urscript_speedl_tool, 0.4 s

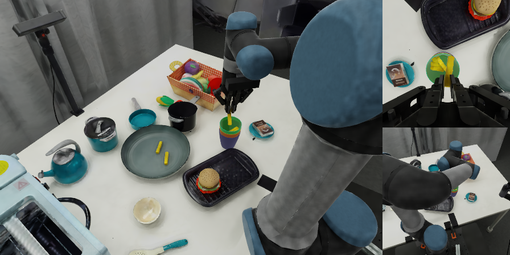R 131 568 660, 1 100 -1, -98 0 -19, 10. Camera 757, 0 71 71, 100 0 0

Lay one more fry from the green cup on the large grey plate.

speedl(in_tool([-0.024, 0.129, 0.008, -0.05, 0.09, 0.30]), a=5)
rq_move(255)
